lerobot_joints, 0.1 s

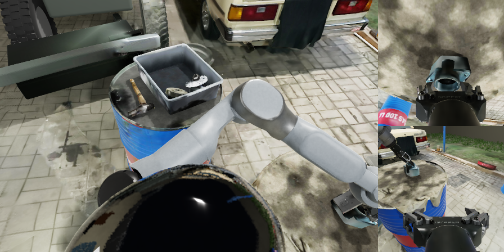R joints -143 49 112 120 55 -31 -49, 297 -474 168, 77 30 -57, 36 -93 -1, 102. L joints 141 85 -89 -73 22 -23 48, 643 -89 81, 47 -12 -87, 26 97 1, 68. Camera -20 -39 866, 37 54 -75, 83 -56 0
{"right_j1.pos": -143.5, "right_j2.pos": 48.7, "right_j3.pos": 111.8, "right_j4.pos": 120.2, "right_j5.pos": 55.2, "right_j6.pos": -30.5, "right_j7.pos": -49.2, "right_grip.pos": 100, "left_j1.pos": 141.2, "left_j2.pos": 84.9, "left_j3.pos": -89.0, "left_j4.pos": -73.3, "left_j5.pos": 21.6, "left_j6.pos": -22.6, "left_j7.pos": 47.6, "left_grip.pos": 66}

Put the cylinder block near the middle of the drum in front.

{"right_j1.pos": -143.5, "right_j2.pos": 48.7, "right_j3.pos": 111.8, "right_j4.pos": 120.2, "right_j5.pos": 55.2, "right_j6.pos": -30.5, "right_j7.pos": -49.2, "right_grip.pos": 100, "left_j1.pos": 141.5, "left_j2.pos": 85.1, "left_j3.pos": -89.2, "left_j4.pos": -72.7, "left_j5.pos": 22.2, "left_j6.pos": -22.1, "left_j7.pos": 47.2, "left_grip.pos": 27}
